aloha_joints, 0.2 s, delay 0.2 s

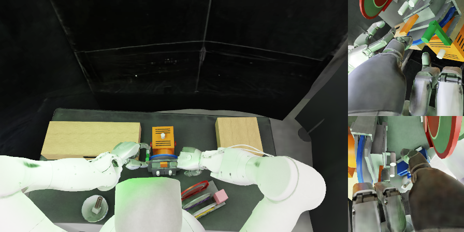R joints 142 -24 -79 117 -90 -37 6, 358 -86 184, 9 15 -99, -51 -84 -17, 38, tips -50 -71 199, -48 -118 199, -26 -78 97, -6 -80 91, 13 -86 80. L joints 131 -43 -62 126 -47 -38 -16, 389 59 221, 4 -57 -82, 100 8 -1, 32, tips -47 76 195, -45 116 195, -25 78 97, -4 81 92, 15 85 82. Camera 48 -43 1220, 48 0 -88, 4 -100 2
[2.287, -0.756, -1.086, 2.207, -0.824, -0.655, -0.287, 0.33, -0.047, 0.076, 0.195, -0.045, 0.116, 0.195, -0.025, 0.078, 0.097, -0.004, 0.081, 0.092, 0.015, 0.085, 0.082, 2.475, -0.416, -1.378, 2.043, -1.578, -0.643, 0.113, 0.40, -0.050, -0.071, 0.199, -0.048, -0.118, 0.199, -0.026, -0.078, 0.097, -0.006, -0.080, 0.091, 0.013, -0.086, 0.080]

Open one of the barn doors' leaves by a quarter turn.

[2.287, -0.756, -1.086, 2.207, -0.824, -0.655, -0.287, 0.36, -0.047, 0.076, 0.195, -0.045, 0.116, 0.195, -0.025, 0.078, 0.097, -0.004, 0.081, 0.092, 0.015, 0.085, 0.082, 2.417, -0.354, -1.191, 1.940, -1.831, -0.446, 0.252, 0.42, -0.050, -0.071, 0.199, -0.047, -0.118, 0.199, -0.026, -0.078, 0.097, -0.006, -0.080, 0.091, 0.013, -0.087, 0.080]
